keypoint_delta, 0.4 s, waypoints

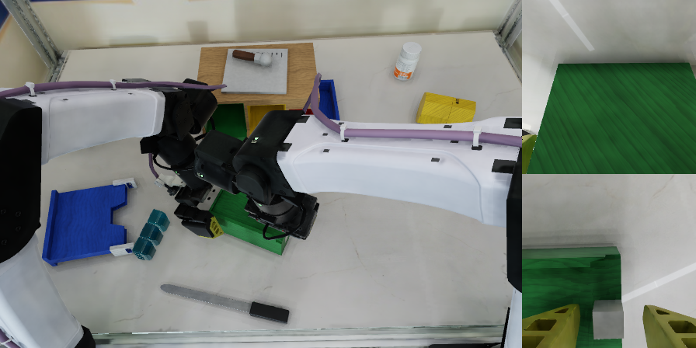R 16 547 265, 12 97 23, 90 -1 -43, 39. L -81 574 301, 45 86 -23, 42 2 91, 93. Camera 619, -4 84 54, 100 5 0

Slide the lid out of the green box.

R498499498493500503502501499 L502506505502496506503503506
